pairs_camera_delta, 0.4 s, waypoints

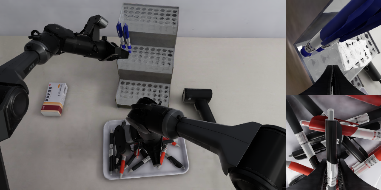R 31 149 700, 13 50 86, -16 -84 51, 13. L -59 -130 732, 80 6 60, 58 17 -80, 0. Camera 718, -2 -52 -85

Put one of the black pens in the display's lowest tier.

R: position x=+1 y=-6 z=-10 rotation rx=-0.5 ry=+0.4 rz=-0.2 grip=-13 | L: position x=-1 y=+4 z=+7 rotation rx=-1.5 ry=-0.9 rz=+0.6
